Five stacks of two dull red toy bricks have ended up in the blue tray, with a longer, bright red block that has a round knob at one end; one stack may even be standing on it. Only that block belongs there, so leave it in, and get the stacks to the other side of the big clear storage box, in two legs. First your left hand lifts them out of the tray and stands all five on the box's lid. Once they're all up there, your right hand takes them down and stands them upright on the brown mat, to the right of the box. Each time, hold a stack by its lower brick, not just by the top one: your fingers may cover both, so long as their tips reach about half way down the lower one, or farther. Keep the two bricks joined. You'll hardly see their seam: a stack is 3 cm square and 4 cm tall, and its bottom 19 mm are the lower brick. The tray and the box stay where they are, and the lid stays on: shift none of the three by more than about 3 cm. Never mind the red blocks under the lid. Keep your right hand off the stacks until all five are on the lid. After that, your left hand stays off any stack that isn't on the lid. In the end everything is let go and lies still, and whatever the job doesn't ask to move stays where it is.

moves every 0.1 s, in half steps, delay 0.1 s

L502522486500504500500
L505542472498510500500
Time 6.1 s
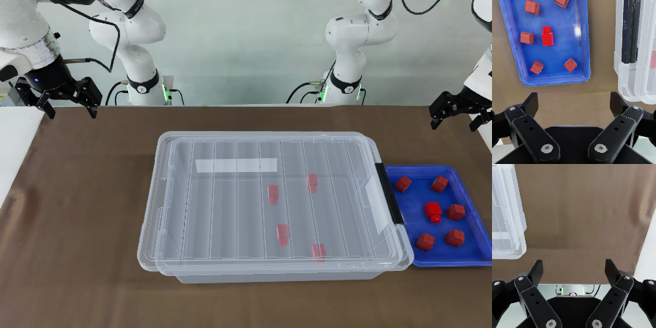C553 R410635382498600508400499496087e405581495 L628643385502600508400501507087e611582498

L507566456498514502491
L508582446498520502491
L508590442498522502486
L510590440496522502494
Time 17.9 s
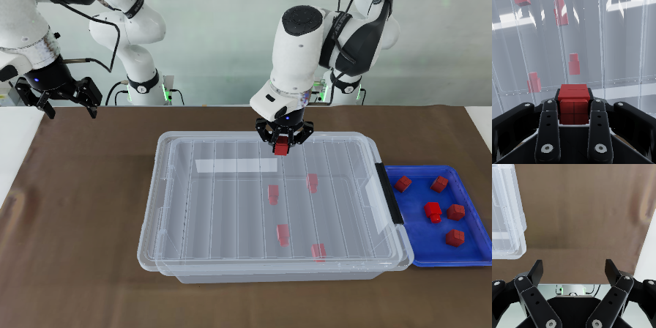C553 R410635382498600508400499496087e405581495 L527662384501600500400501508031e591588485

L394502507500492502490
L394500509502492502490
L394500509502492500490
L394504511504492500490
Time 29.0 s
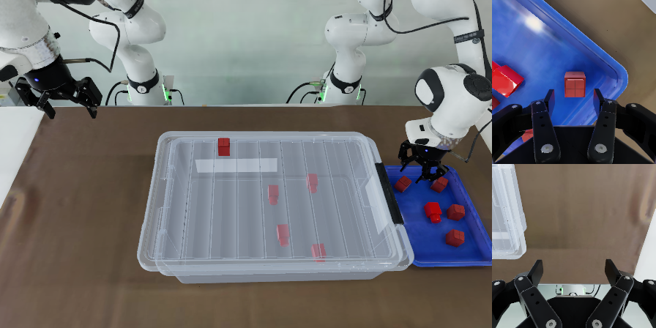C553 R410635382498600508400499496087e405581495 L633704394500600500437500578051e612582497

L496500502
L496502500
L496502498
L496502498
hold
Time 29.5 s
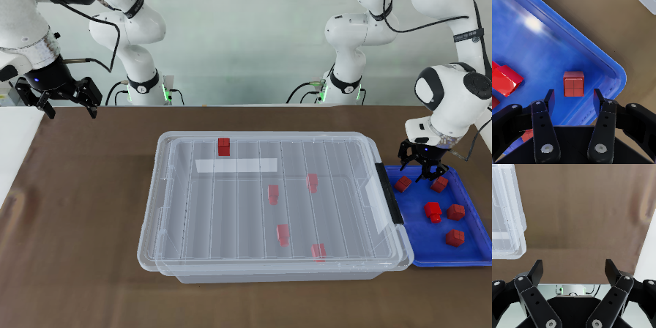C553 R410635382498600508400499496087e405581495 L633703394500600500437500578051e612582498

hold
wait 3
L500528500
L500548500
L502562498
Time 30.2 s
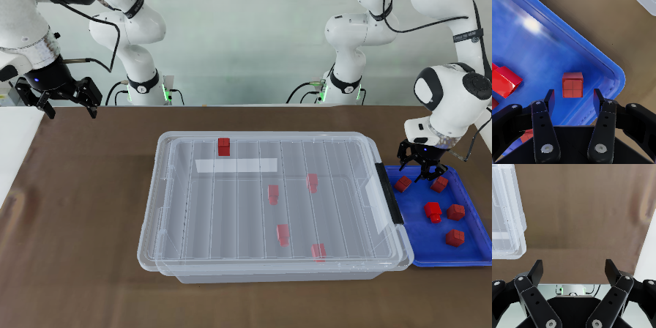C553 R410635382498600508400499496087e405581495 L632704394499600500437499578051e612582497

L502558494
L502554490
L502546490
L502538490
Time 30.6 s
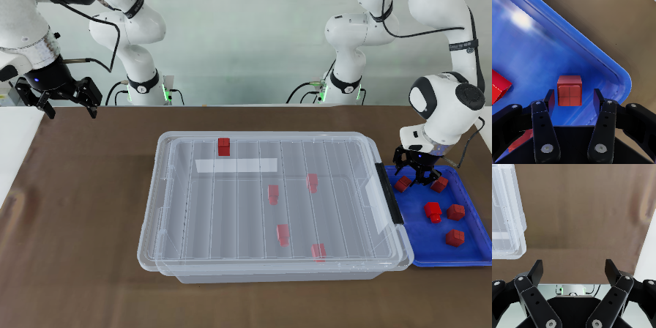C553 R410635382498600508400499496087e405581495 L632712395499600502437498578051e612583493

L502532492
L504528492
L504526492
L502528492
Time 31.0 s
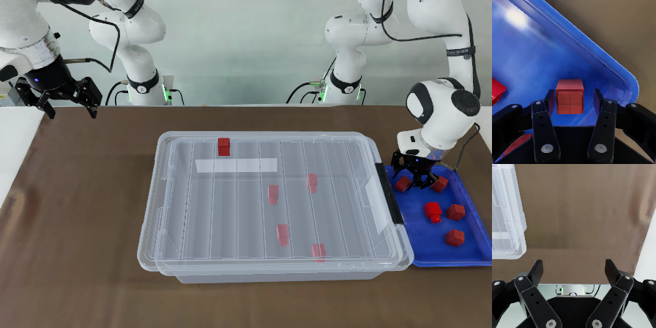C553 R410635382498600508400499496087e405581495 L632716395499600502437498578051e612584491

L502528492
L502524492
L502516492
L504512492
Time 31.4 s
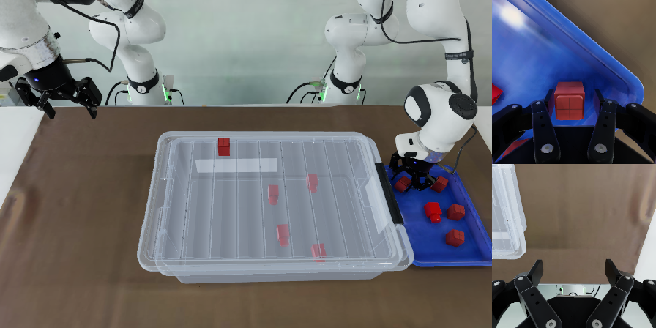C553 R410635382498600508400499496087e405581495 L632718395499600502437498578051e612585489

L504508492
L504506492
L504506492
L504506494
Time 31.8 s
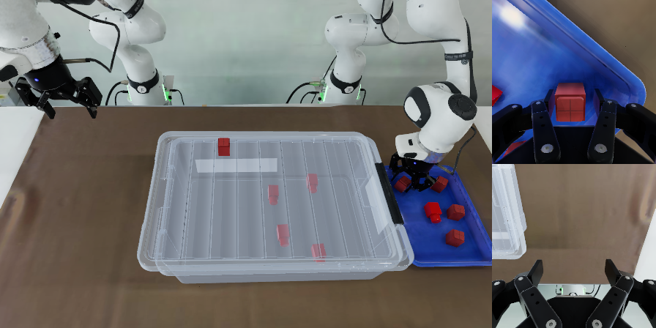C553 R410635382498600508400499496087e405581495 L632719395500600501437499578051e612585489

L502506496
L502504498
hold
hold
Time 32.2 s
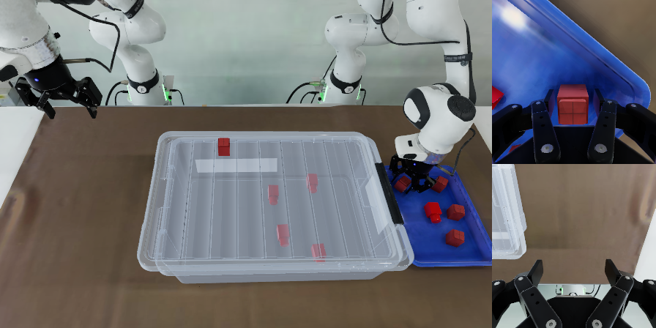C553 R410635382498600508400499496087e405581495 L632720394500600501437499578051e612585488

hold
hold
L500498500500498500460
L500500500500498500460
L500500500500498500460
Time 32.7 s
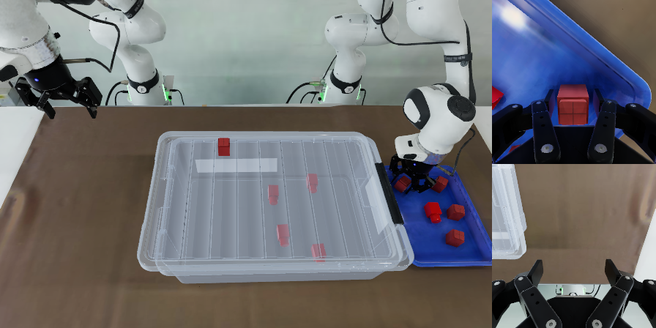C553 R410635382498600508400499496087e405581495 L632720394500600501437499578043e612585488

L500500500500500500464
L500500500500500500469
L500500500500500500469
L500476500500500500469
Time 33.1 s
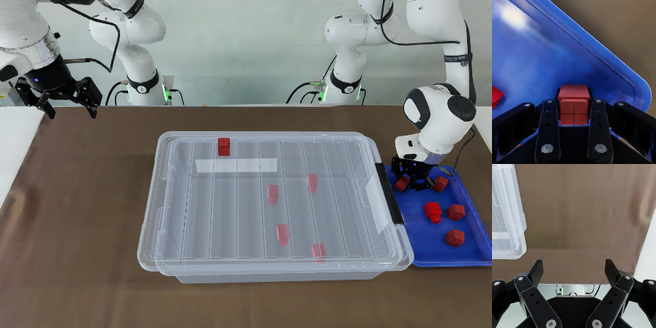C553 R410635382498600508400499496087e405581495 L633720394500600500437499578032e612585488

L500452500
L490408500500496500490
L480370499500490500490
L464342501502482498490
L452328503502476498490
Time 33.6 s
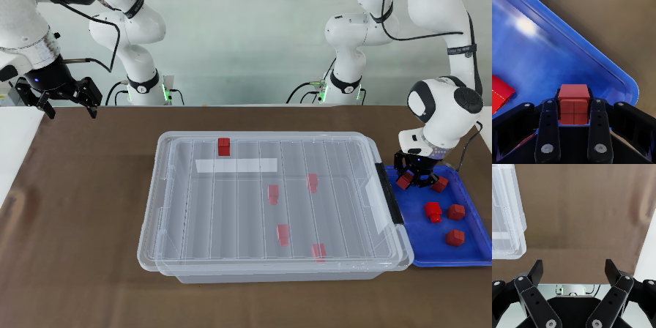C553 R410635382498600508400499496087e405581495 L631710392498600499436499577032e612583493

L444328504502472496490
L444334504504472494490
L436346502504470492490
L430354498504470490490
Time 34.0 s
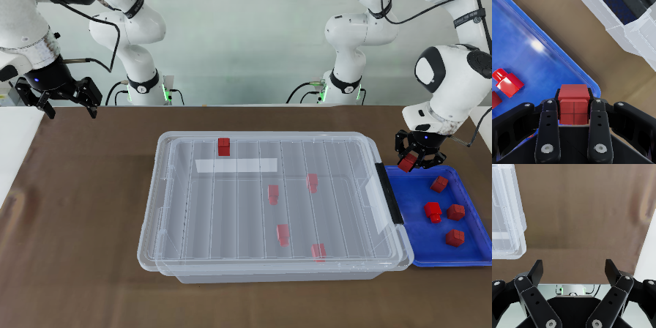C553 R410635382498600508400499496087e405581495 L621686391496600498427498568032e610580505

L410374493504470490490
L396392491504468490490
L400422491506472490490
L408446491506474490490
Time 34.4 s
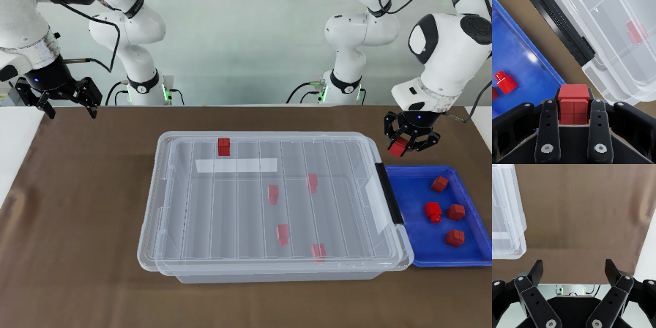C553 R410635382498600508400499496087e405581495 L605667390496600498419498558032e608579509

L420468490504476490490
L424484486504478490490
L424494484504478492490
L420498482506478492490
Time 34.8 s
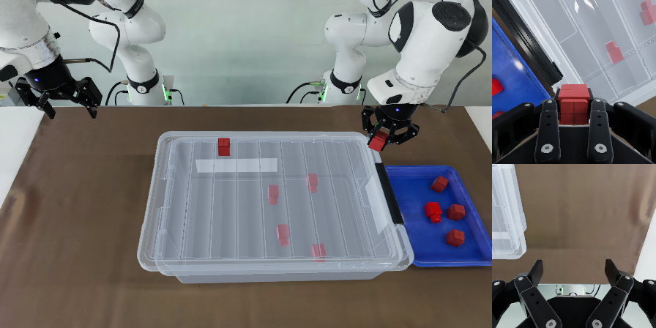C553 R410635382498600508400499496087e405581495 L590662389496600498413498550032e606579509

L418498482506478492490
L417496480504478492490
L417494480504478490490
L417494480504478490490
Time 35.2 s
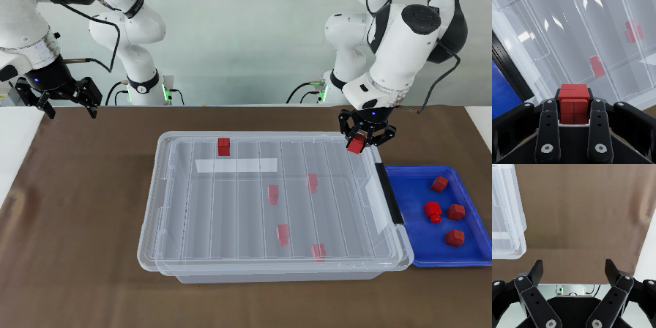C553 R410635382498600508400499496087e405581495 L575663387496600499409497542032e604580504

L419494480504478490490
L421494480504478490490
L421496478502478490490
L421496476502478488490
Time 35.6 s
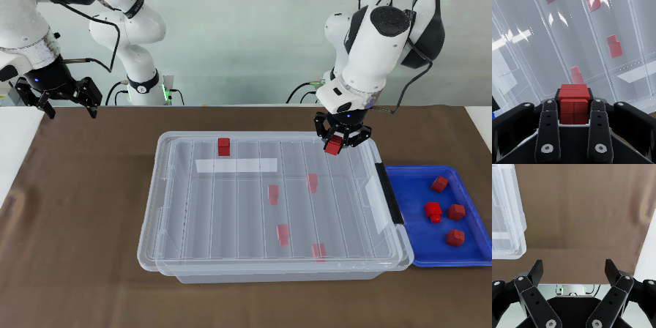C553 R410635382498600508400499496087e405581495 L560663385495600500406495534032e601581499

L419496476502478488490
L419496476502478488490
L419496474502478488490
L419496474502478488490
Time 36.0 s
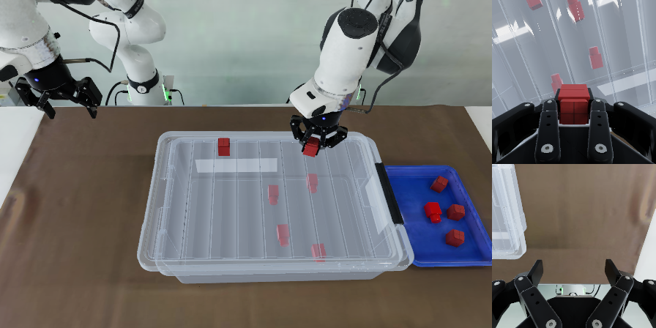C553 R410635382498600508400499496087e405581495 L546663384495600500403495526032e598584493

L419496474500478488490
L417496472500478488490
L417496472500478488490
L415496472500478488490
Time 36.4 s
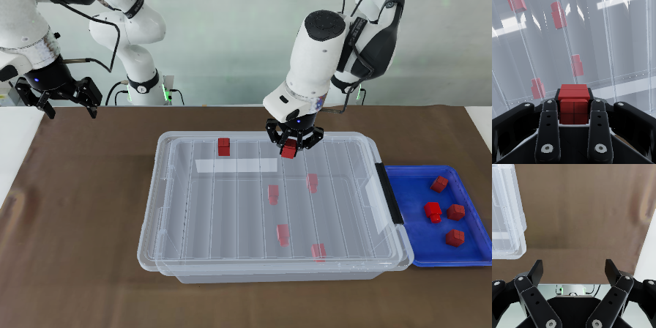C553 R410635382498600508400499496087e405581495 L531663382495600501402495517032e594587486

L415496470500478488490
L413498469498478488490
L413500469498478490490
L413504469498476490490
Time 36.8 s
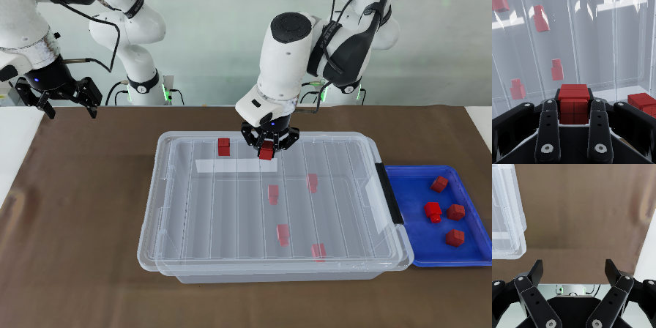C553 R410635382498600508400499496087e405581495 L517663380495600501401495509032e588593479

L443504472498482488490
L453514475498484488490
L461520475498486488490
L465524477496486488490
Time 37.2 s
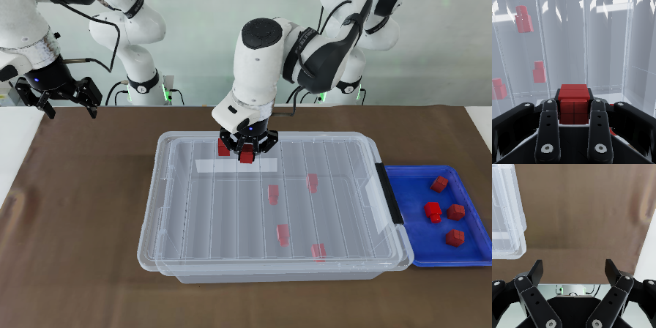C553 R410635382498600508400499496087e405581495 L506665378495600502400495503032e582600473

L477516481496490488490
L488520486496492488490
L500520488496492488490
L508520490494492488490
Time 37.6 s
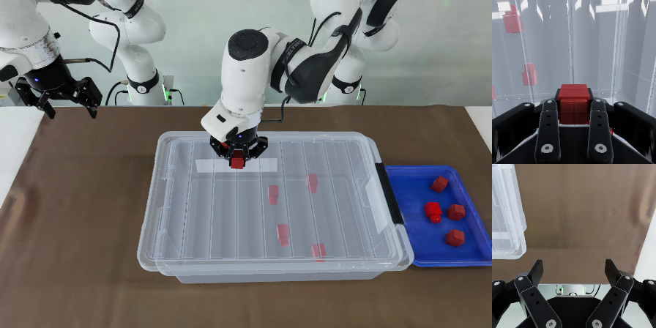C553 R410635382498600508400499496087e405581495 L501669377495600503400495501032e578604470

L508520490494492488490
L508520490492494490490
L506520490492494490490
L508522490492494490490
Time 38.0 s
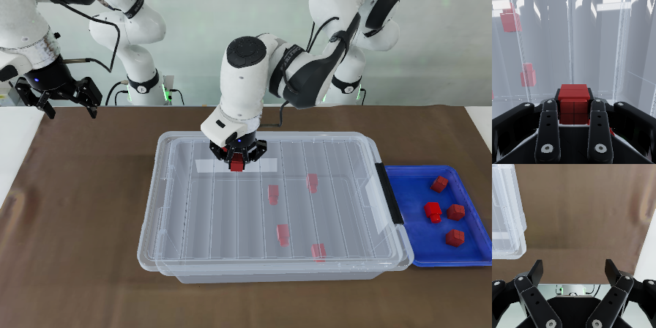C553 R410635382498600508400499496087e405581495 L500671377495600504400495501032e578605469

L510524492492494488490
L510518494492494488490
L512512494492494488490
L510506494492494490490
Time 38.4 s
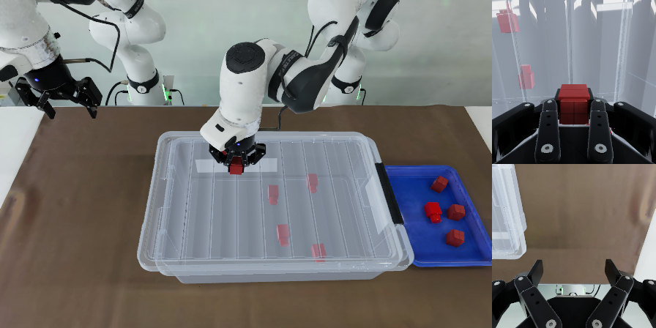C553 R410635382498600508400499496087e405581495 L500674376495600504400495501032e578605469

L510504494492494490490
L512504494492494490490
L512504496494494490490
L510502498494494490490
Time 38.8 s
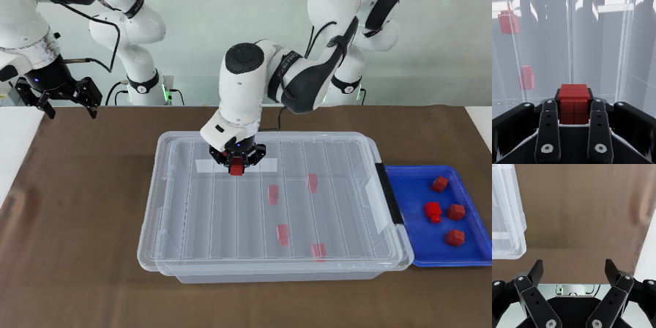C553 R410635382498600508400499496087e405581495 L500674376496600502400496500032e578605469

L508502498496496494490
L506500498
L506500500
L506500500
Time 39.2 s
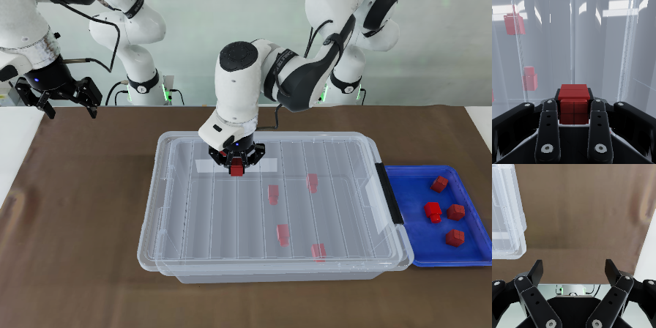C553 R410635382498600508400499496087e405581495 L501675376499600500400499498032e577605469

L506498500
L506498500
L504500502
hold
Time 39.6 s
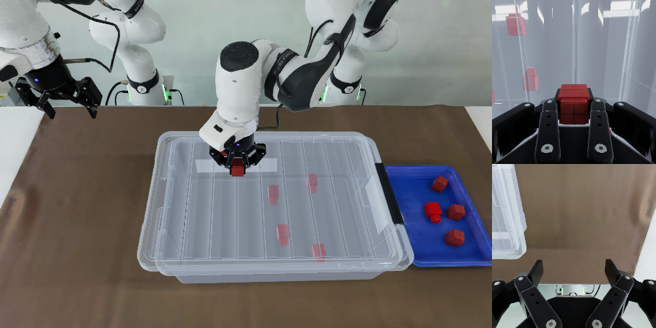C553 R410635382498600508400499496087e405581495 L501675375500600500400500498032e577605469

hold
hold
hold
hold
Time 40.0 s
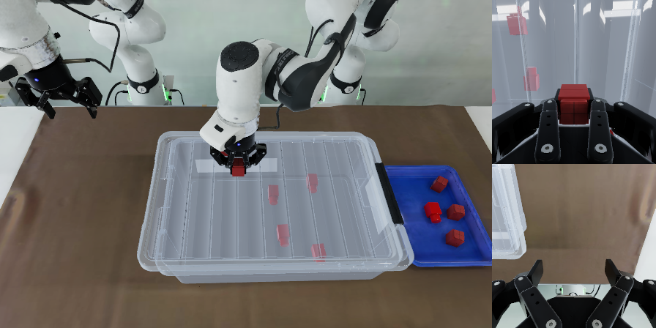C553 R410635382498600508400499496087e405581495 L502675376500600500400500497032e577605469

hold
hold
hold
L498500500500500500525
L498500500500500500525
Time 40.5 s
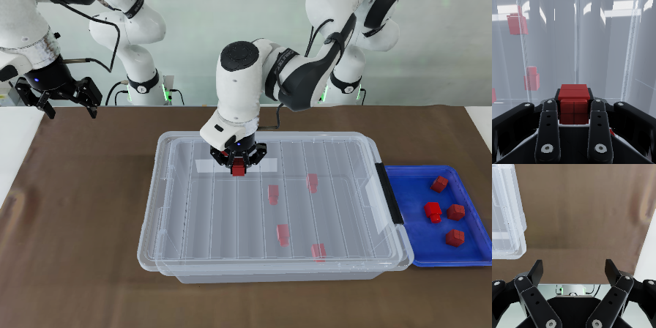C553 R410635382498600508400499496087e405581495 L502675376500600500400500498032e577605469

L498500500500500500525
L498500500500500500518
L498468498500500500506
L498438498
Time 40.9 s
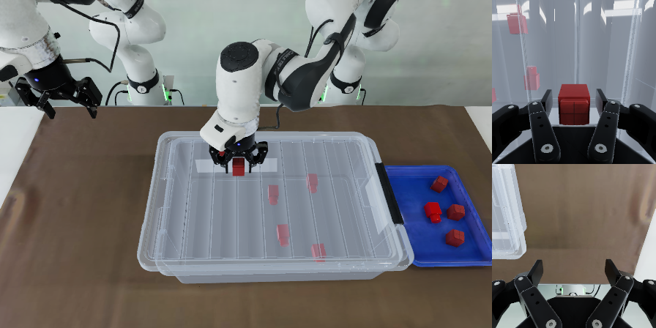C553 R410635382498600508400499496087e405581495 L502675376500600500400500498056e577605470

L500390498
L500354498500502500500
L532352489500506500500
L563366480500508500500
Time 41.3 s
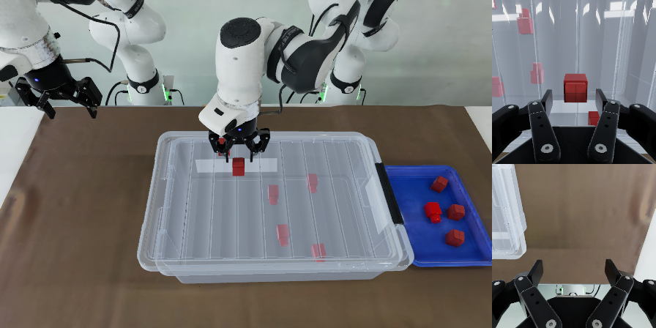C553 R410635382498600508400499496087e405581495 L502661377500600500400500497056e577604470

L587420472502510500500
L601462471502510500500
L603496475504510500500
L603514483504510500500
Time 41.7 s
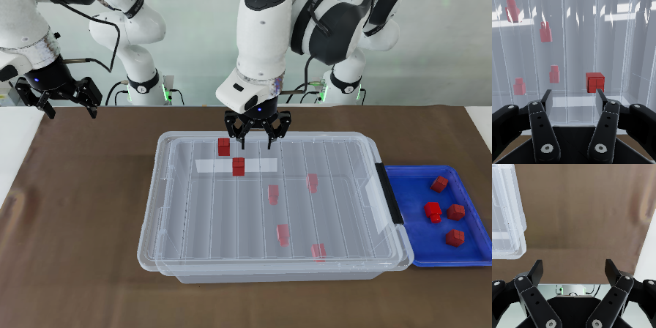C553 R410635382498600508400499496087e405581495 L514647373501600498400501500056e580603470

L598520491504510502500
L596520495504510504500
L596518499504510504500
L594516501504510506500
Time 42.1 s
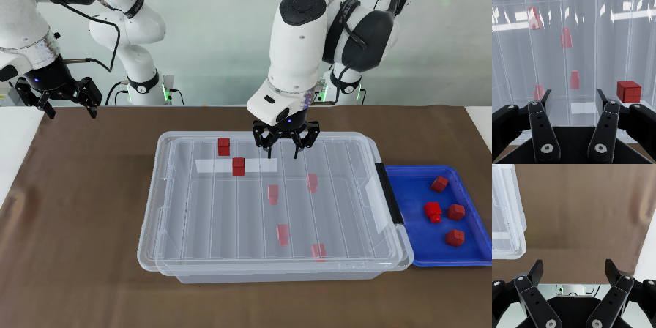C553 R410635382498600508400499496087e405581495 L529650369503600499400503503056e587598472

L592516501504510506500
L592516499504510506500
L590516497504510508500
L588516497504510508500
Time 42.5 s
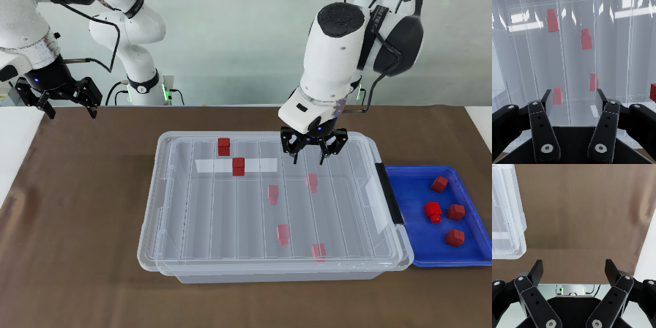C553 R410635382498600508400499496087e405581495 L544653367503600499400504506056e593594476

L588516495504510508500
L586516494502510508500
L586516492502508508500
L584514492502508508500
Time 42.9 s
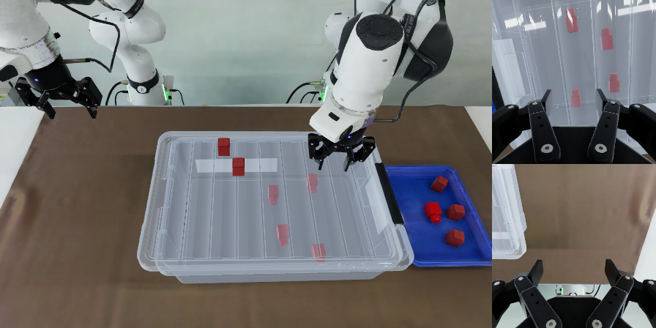C553 R410635382498600508400499496087e405581495 L559656365503600500400503509056e597591478

L584514492502508508500
L584514490502510508500
L582514490502510508500
L582514488500510508500
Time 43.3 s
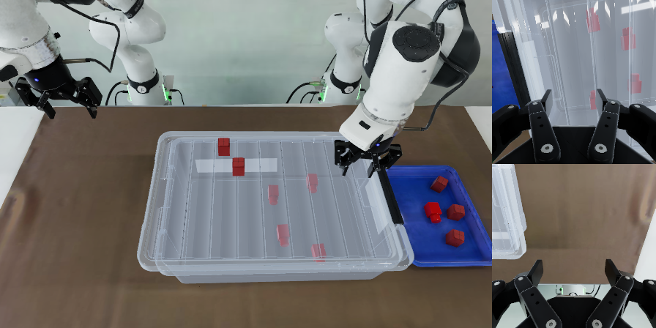C553 R410635382498600508400499496087e405581495 L574659363504600500401504512056e601590479

L580514488500510508500
L580514488500510510500
L580516488500510510500
L580518486500508510500
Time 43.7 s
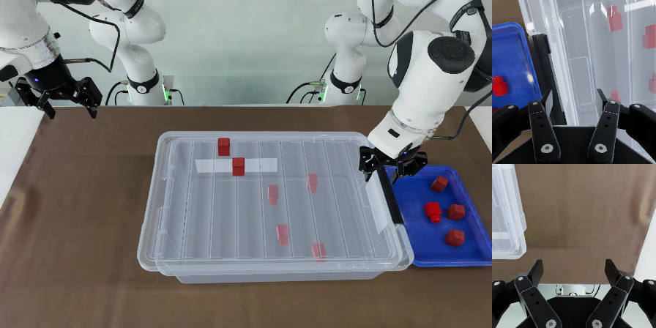C553 R410635382498600508400499496087e405581495 L588661360504600500401504515056e604590479

L580522486500508508500
L578526484500510508500
L575532482500510508500
L573538480500510510500
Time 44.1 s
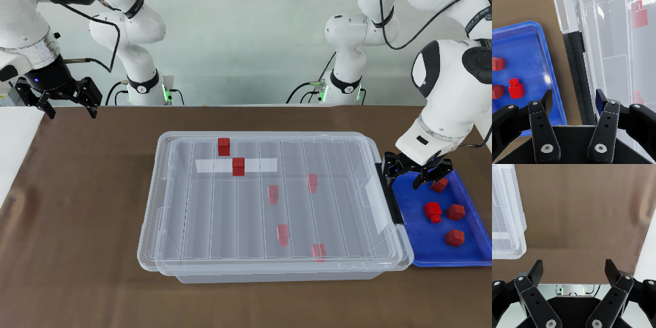C553 R410635382498600508400499496087e405581495 L602665359504600500402504518056e607590479

L573544476500510510500
L573550474500508510500
L571554472500508508500
L569556472500508508500
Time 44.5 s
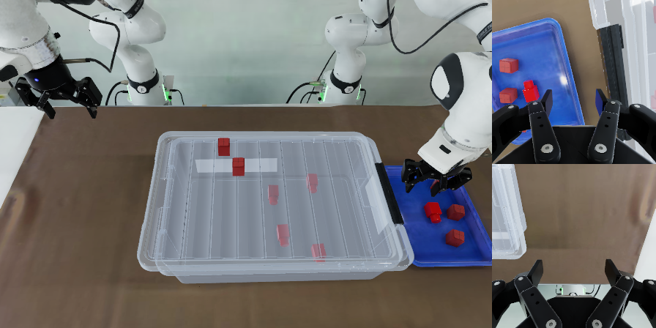C553 R410635382498600508400499496087e405581495 L615671358504600501402503521056e610591477

L565558470500510508500
L565560470498510508500
L565562470498510508500
L565562472498508508500
